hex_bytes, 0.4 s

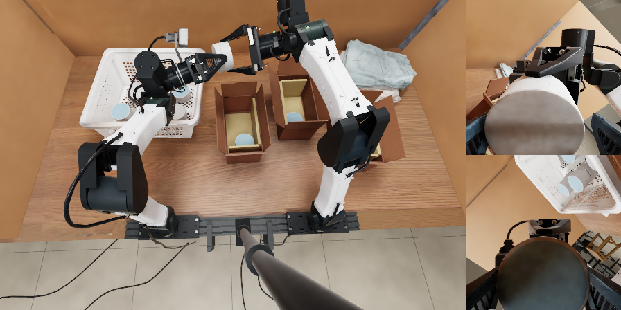R -13 463 452, -96 29 0, 21 69 -70, 72. L -35 461 438, 92 -8 38, 21 -72 -66, 89. Camera 790, 0 94 34, 100 0 0

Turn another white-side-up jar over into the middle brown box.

7F77FE7E88057F87E8A9E9276FE6E691F8B37D6005
